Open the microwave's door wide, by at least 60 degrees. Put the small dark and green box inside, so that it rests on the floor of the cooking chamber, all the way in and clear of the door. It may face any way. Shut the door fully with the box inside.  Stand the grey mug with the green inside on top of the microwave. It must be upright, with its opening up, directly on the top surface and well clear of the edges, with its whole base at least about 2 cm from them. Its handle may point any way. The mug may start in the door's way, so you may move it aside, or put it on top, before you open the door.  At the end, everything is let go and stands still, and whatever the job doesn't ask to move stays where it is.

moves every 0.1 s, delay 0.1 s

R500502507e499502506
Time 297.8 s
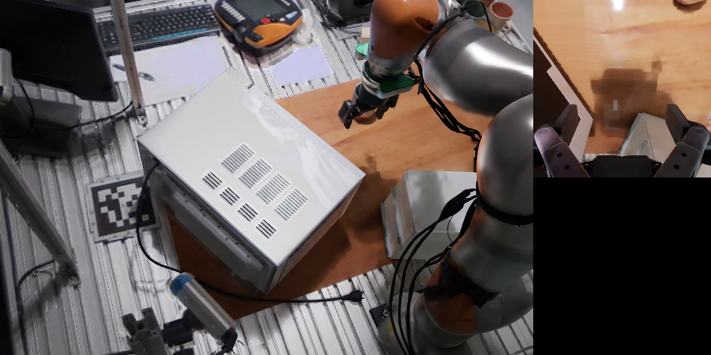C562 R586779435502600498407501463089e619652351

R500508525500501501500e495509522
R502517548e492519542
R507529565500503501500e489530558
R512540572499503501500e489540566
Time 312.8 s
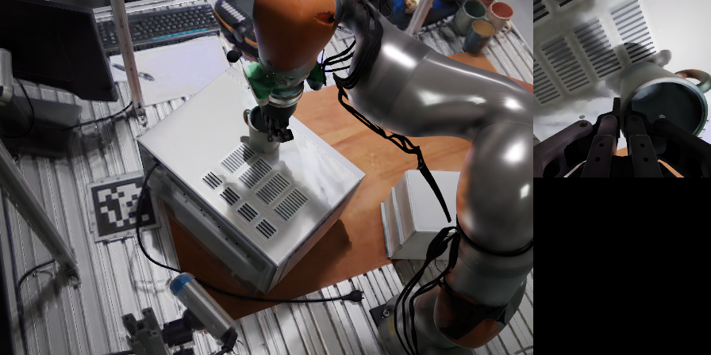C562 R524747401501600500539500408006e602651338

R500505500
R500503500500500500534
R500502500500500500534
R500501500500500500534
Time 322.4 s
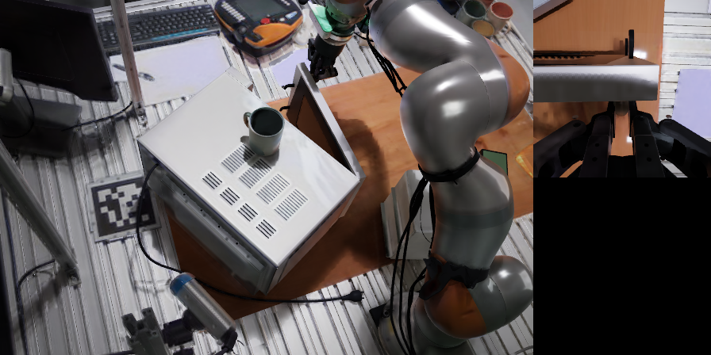C562 R556781471487599495536500407015e600675381

R517500501499505500490
R512500500500504499490
R512500499500504499490
R514500499499504500490
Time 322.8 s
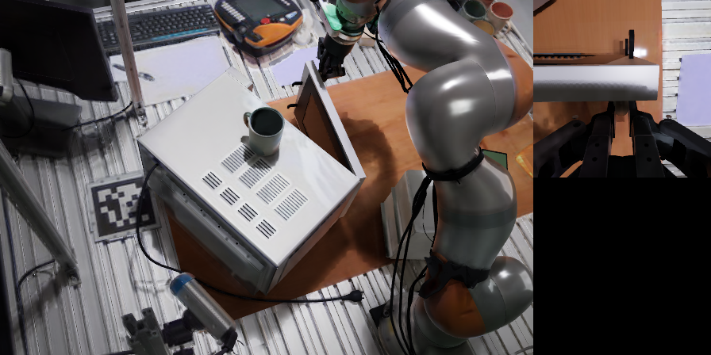C562 R562781473487599497529501404015e603674380

R516500499499505500490
R518500499499506500490
R517500499499505500490
R517500499499505500490
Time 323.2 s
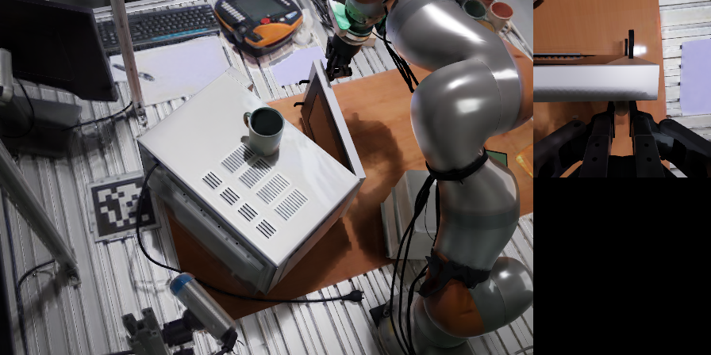C562 R567781473487599497524500403015e604673380

R517500499499505499490
R512500498499504499490
R511500497499504500490
R514500497500504500490
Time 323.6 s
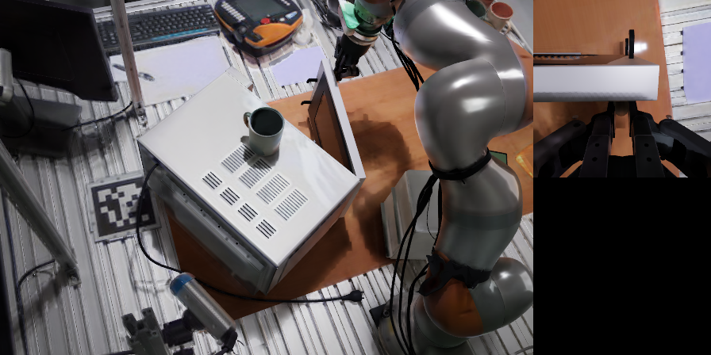C562 R573781474487599498517500401015e606671379

R517500497500505500490
R517500497499505500490
R516500496499505500490
R516500496499505500490
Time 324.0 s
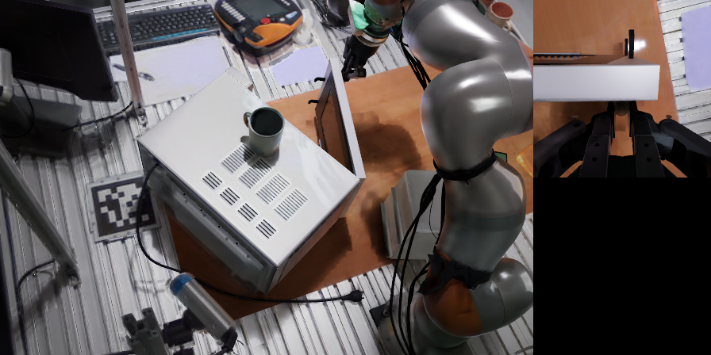C562 R579781474487599499510501401015e608670378

R516500496499505500490
R512500496499504500490
R511500496499504500490
R513500495499504500490
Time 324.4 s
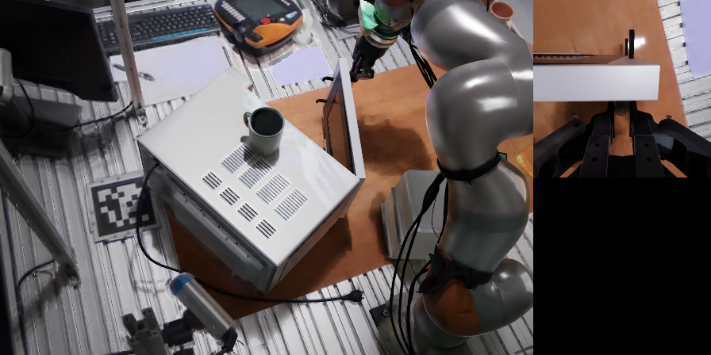C562 R584781474486599500504501400015e610668376

R515500495499505500490
R516500494499505500490
R515500494499505500490
R515500494499505500490
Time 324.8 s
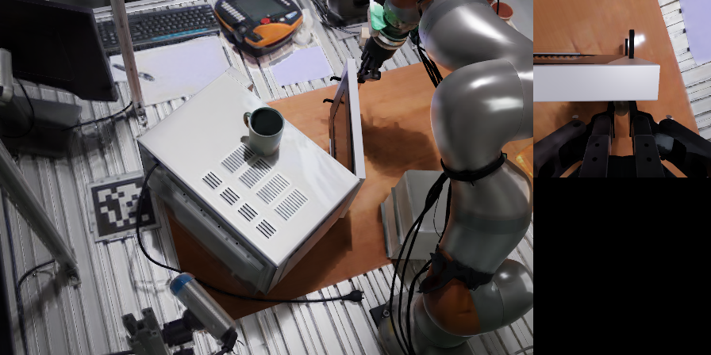C562 R590781474487599501497501400015e612667375

R515500494499505500490
R510500495499504500490
R510500495499504500490
R512500494499504500490
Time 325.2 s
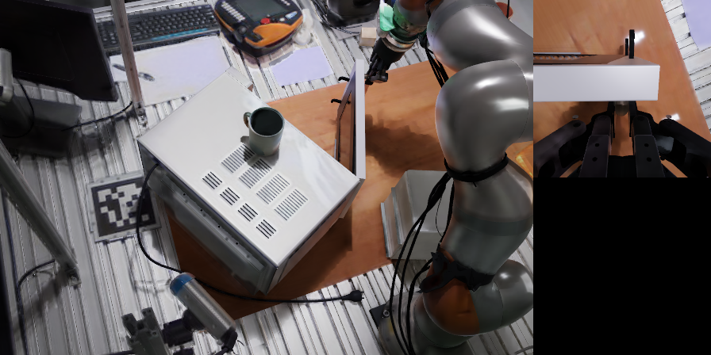C562 R595781473487599502491500400015e613665374

R515500493499505500490
R515500492499505500490
R515500492499505500490
R514500493500505500490
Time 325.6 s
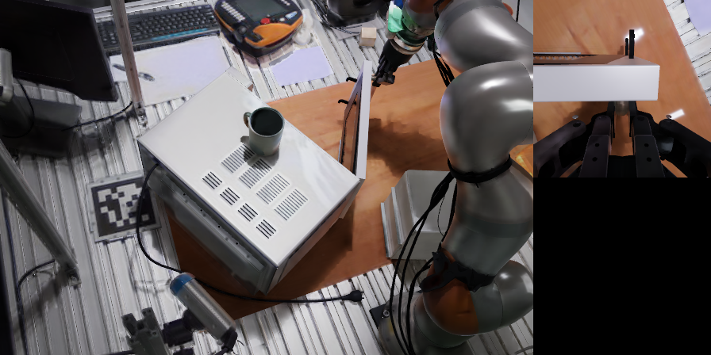C562 R601781471487599502484500401015e614664372

R514500493500505500490
R510500494499503500490
R510500493499504501490
R512500492499505501490
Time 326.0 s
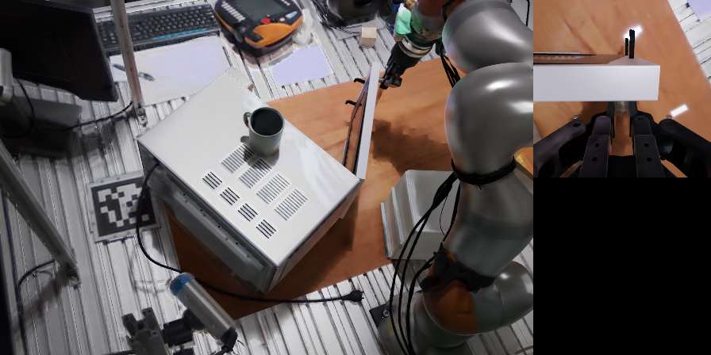C562 R605781470487599503479500402015e616663370

R514500491499505500490
R513500491499505500490
R513500491499505500490
R514500490499505500490
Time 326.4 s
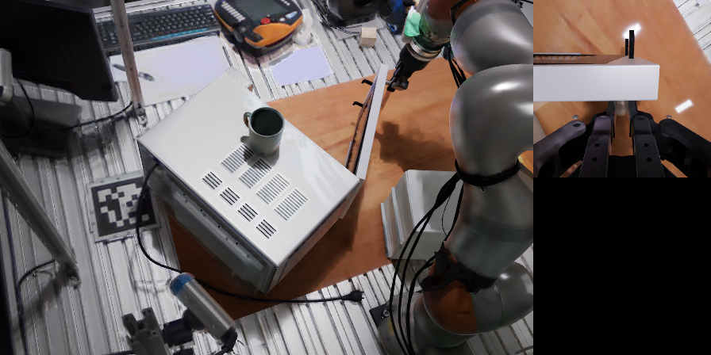C562 R611781468487599504471500404015e617661368

R513500491500505500490
R509500493500503500490
R509500492499503500490
R510500491499504500490
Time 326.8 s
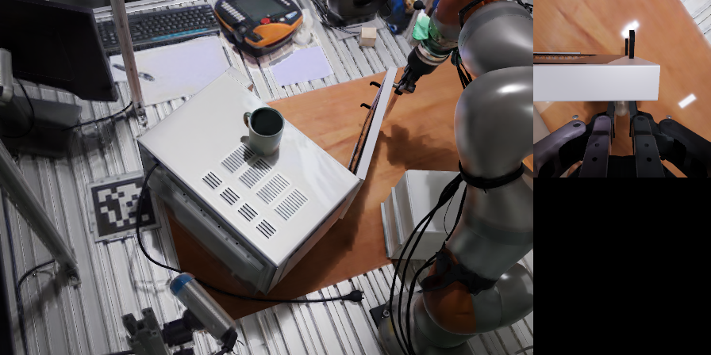C562 R616781466488599505466500406015e618659365

R512500489499505501490
R512500489499505501490
R512500489499506500490
R512500490500505500490
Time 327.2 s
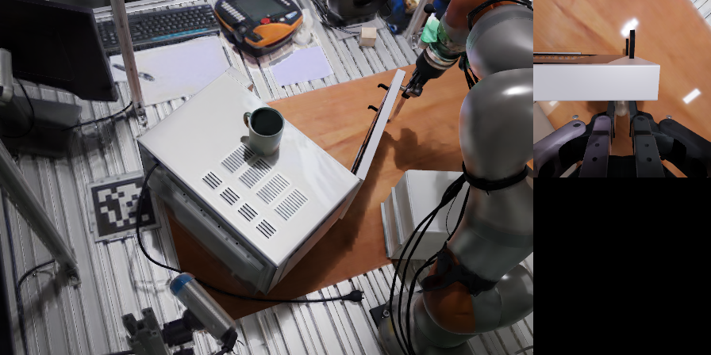C562 R621781463488599506459500409015e619658363

R511500490500504500490
R508500491499503500490
R507500491499503500490
R507500491499503500490
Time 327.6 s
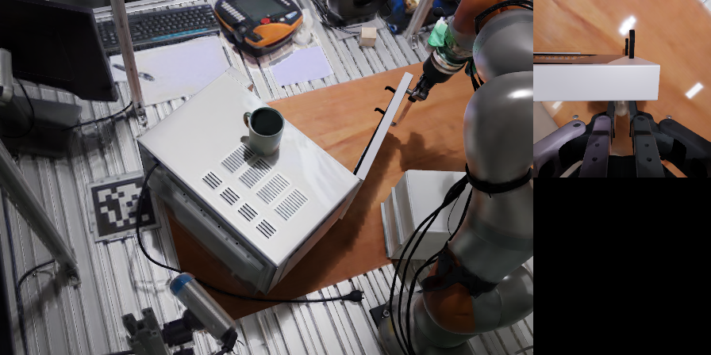C562 R624781461488599506455500411015e620657361

R507500491499503500490
R506500492499503500490
R505500492500503501490
R504500492
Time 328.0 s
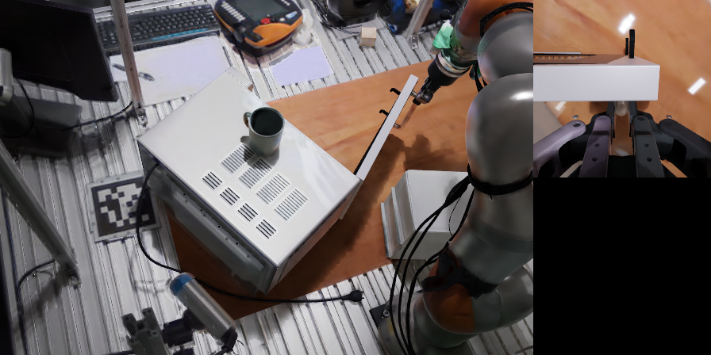C562 R627781459489599507451500413015e620656360

R504500493499502500490
R503500494
R502500494499502500490
R502500494
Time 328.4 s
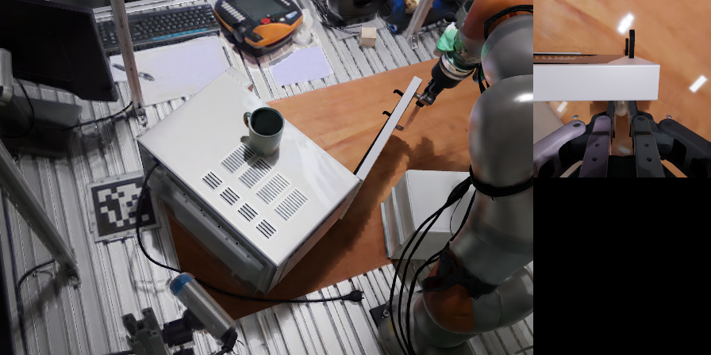C562 R629781457489599507448500415015e621655358

R502500494
R502500495500501500490
R502500495
R501500495
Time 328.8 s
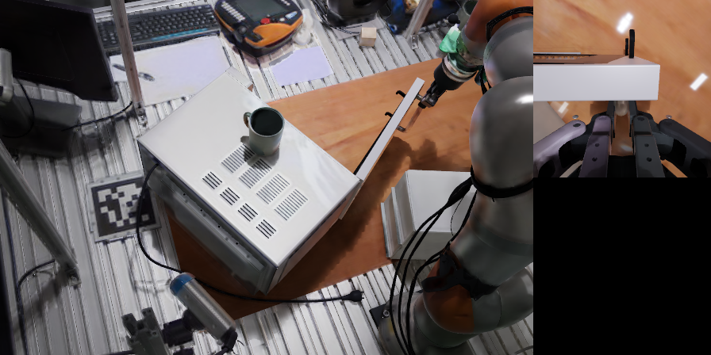C562 R631781456489599508446500416015e621655357

R501500495499501500490
R501500495
R501500495
R501500495499501501490
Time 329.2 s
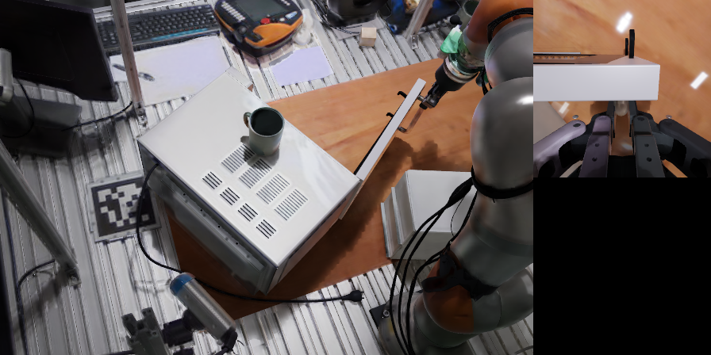C562 R632781456489599508445500416015e621655357

R501500495
R501500495
R501500496500501500490
R501500496
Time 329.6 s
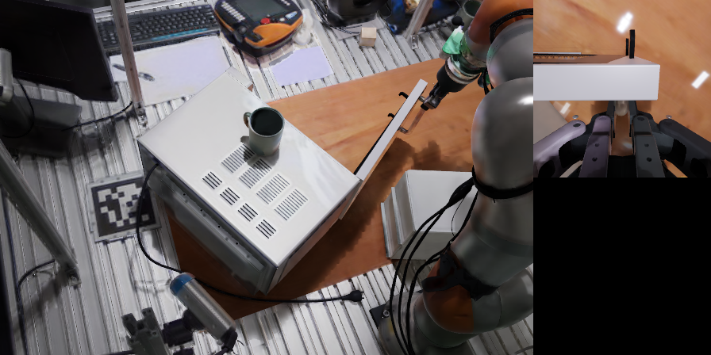C562 R632781455489599508444500417015e622654356

R500500496
R500500496
R500500497
R499500497
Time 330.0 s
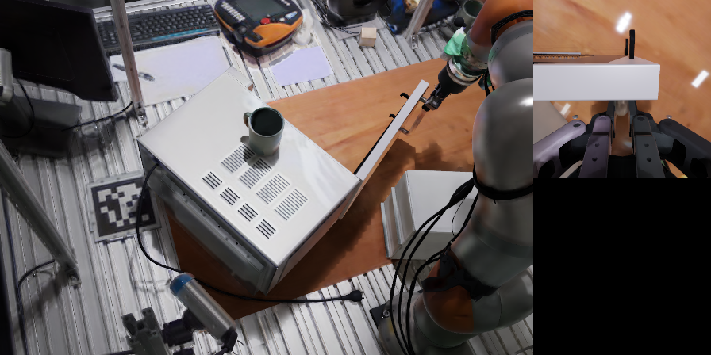C562 R633781454489599508444500417015e622654355

R499500497
R499500497
R499500497
R499500497
R499500497
R499500498
R499500498499500500525
R499500497499500500525
R498500497499500500525
R499500499500500500516
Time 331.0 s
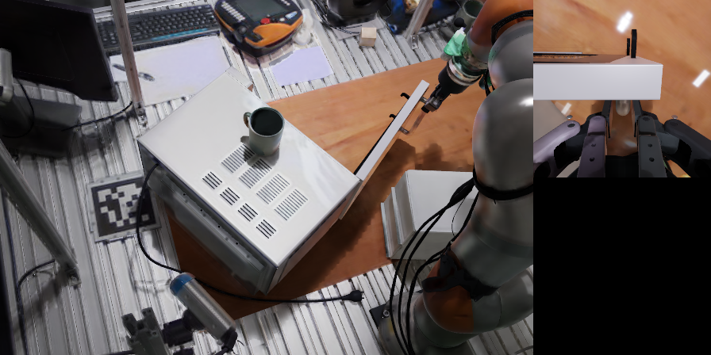C562 R633781454489599507444500417029e622654355

hold
hold
hold
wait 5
R514482492498503499540
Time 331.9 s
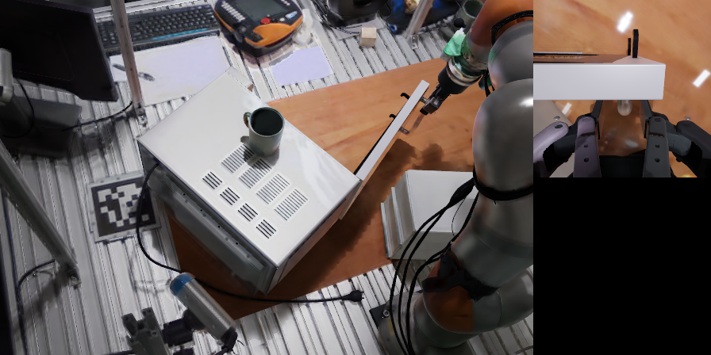C562 R633781453489599507444500417040e622654355

R528465484496505499540
R537454483494511497540
R538454482492516495537
R522472492496509497525
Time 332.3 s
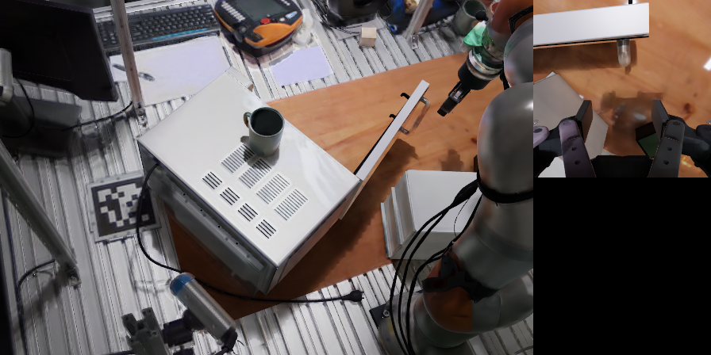C562 R643768446492600499434494425070e623653352

R507490500500502499512
hold
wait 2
R503503500498501500500e501502506
R509509501495504498500e503507517
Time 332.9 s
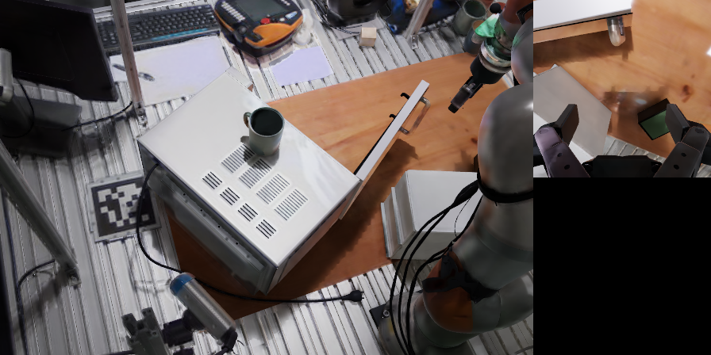C562 R647763445494600497431494428088e624654354

R518520503491508495500e507514532
R525530504486511493500e514522546
R532540504483514492500e523532557
R539548504482518492500e533541562
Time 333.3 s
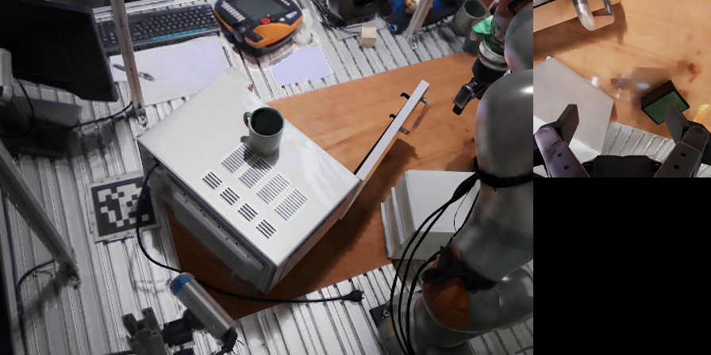C562 R656771446502598481419491442088e629661368

R545554500482521492500e544549561
R550559497483523493500e553557557
R551561492484525494500e560563549
R552561487485526495500e565567539
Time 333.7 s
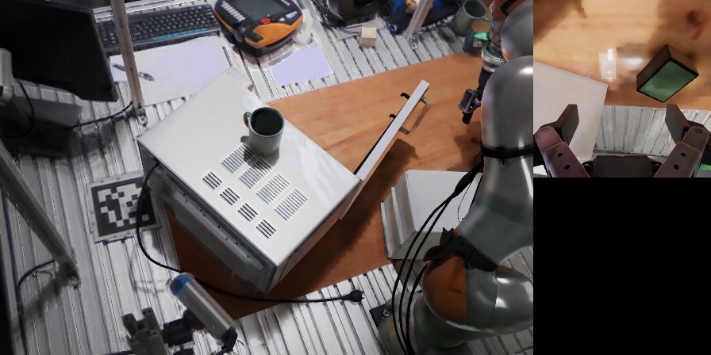C562 R675790445505591458404493474088e646680387

R548558483486526496500e564567528
R545553480488525497500e560564518
R537547479491521498500e551555508
R528537481493516499500e539542502
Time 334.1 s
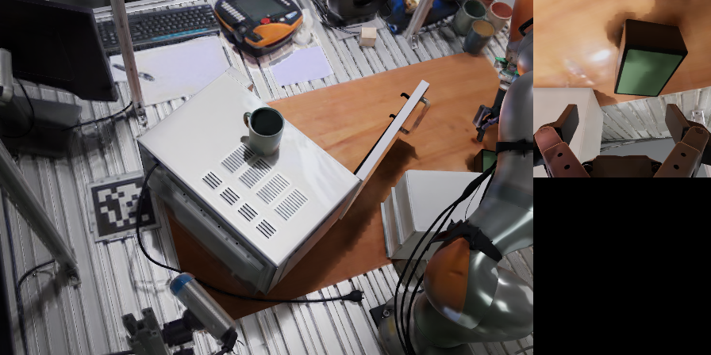C562 R691806440496583445400499505088e665700397

R516523487496510500500e524527500
R506512495499504501500e511512499
R500503499
hold
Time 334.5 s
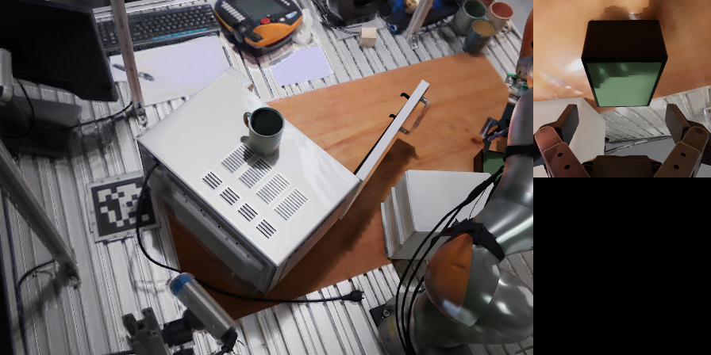C562 R697813435490581442401500517088e674710397

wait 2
R500505501500501500500
R500509500
R500512499
R500512499500501500500
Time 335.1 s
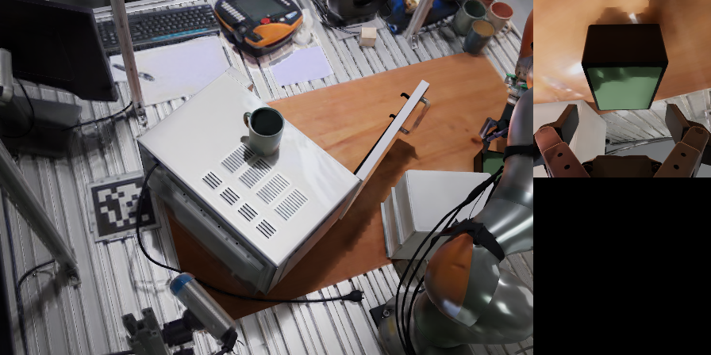C562 R696815436490581442402500518088e675711397

R500511499
R500509499
R500508499
R500508499
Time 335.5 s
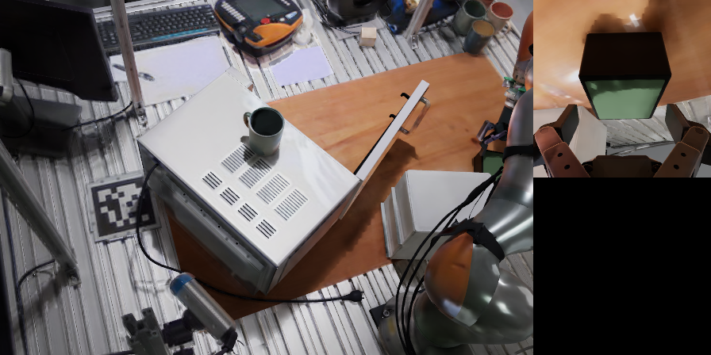C562 R696819436489581442402500518088e675712398

R500508499
R500508499
R500511499e496506505
R500513499e496508505
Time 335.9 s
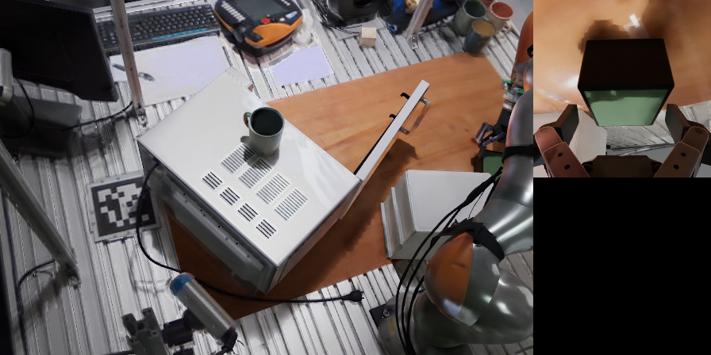C562 R696822436488581443402499519088e675714398

R501514499
R500515500
R501510499499500500460
R501505499499500500460
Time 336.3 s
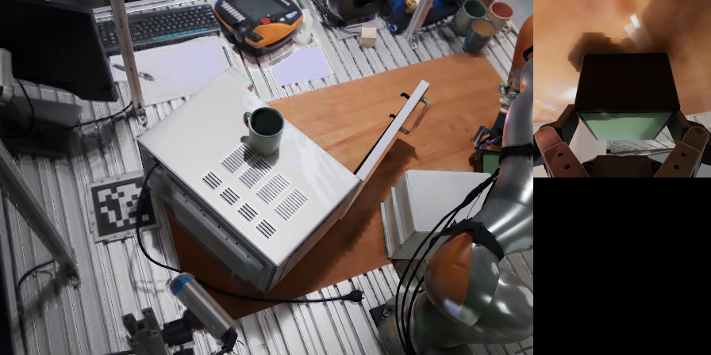C562 R696826436489581442402500519088e674715399

R501502499500500500460
R500502499500500500460
R500501500500500500460
R501501500500500500460
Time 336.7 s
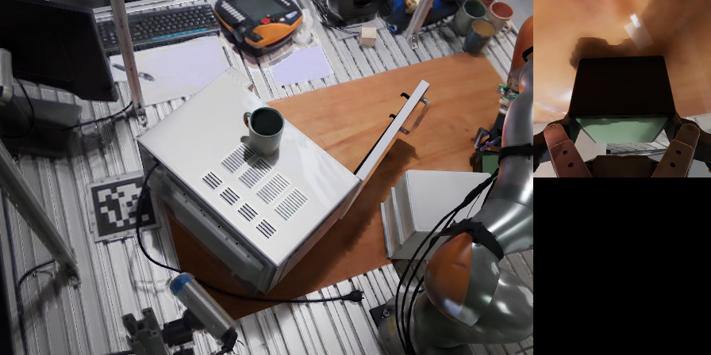C562 R696826435489581442402500519080e674716399

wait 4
R497479499499502500490
R494456499499503500490
R482447503498508501490
R470449504496512502490
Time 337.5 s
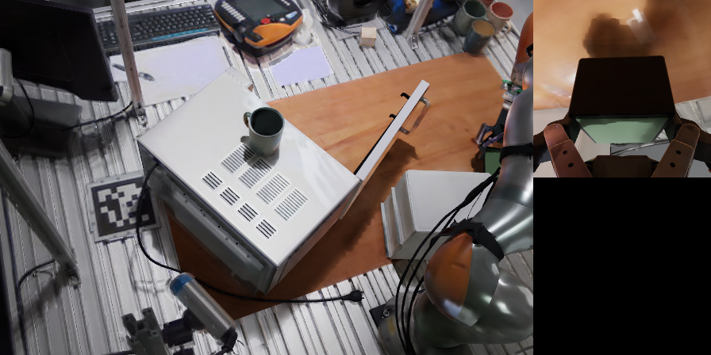C562 R692813434484579440403500525080e674713398

R480473504498507501490
R493492503
R498498501
R499499501
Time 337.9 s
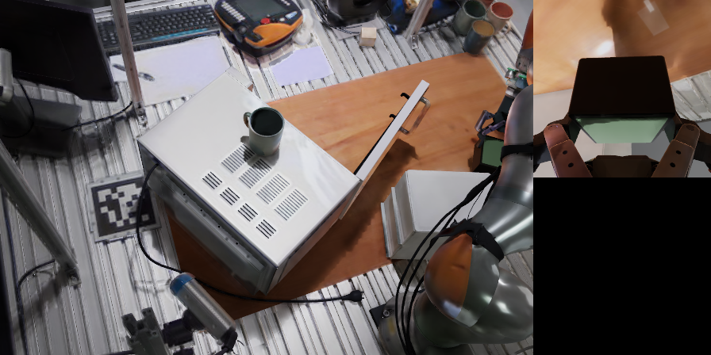C562 R688807435480577440405499531080e672710398

R499499501
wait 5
R487498522505501499490e492499504
R453490577519504497490e472490510
R408469637535507497490e448479514
R431470596525503498490e460482509
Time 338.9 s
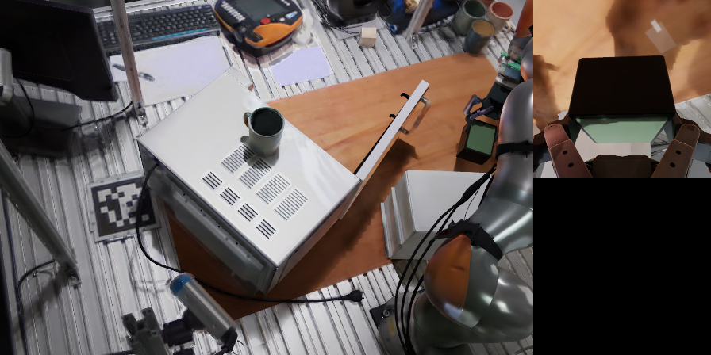C562 R675805456478587457407495537080e667708400

R412449597526503501490e456480506
R389435612530508506490e453482505
R417446573520502505490e464486503
R449464536511500503490e478490500
